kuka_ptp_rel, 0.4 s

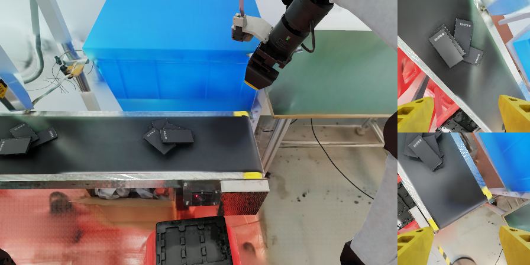R joints 16 109 115 -79 -12 -43, 388 -161 235, 21 28 -94, 87 -49 5, 69. L joints 22 95 88 -68 5 -35, 334 428 191, 27 1 -96, 80 -56 22, 68. Camera -53 -5 577, 62 -4 -78, -4 -100 3

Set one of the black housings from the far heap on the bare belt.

R: PTP_REL {A1 4.80, A2 5.50, A3 2.95, A4 1.06, A5 -1.49, A6 -5.17}
R: GRIP(68.0)
L: PTP_REL {A1 1.86, A2 3.16, A3 -1.69, A4 2.45, A5 0.33, A6 -8.00}
L: GRIP(67.5)
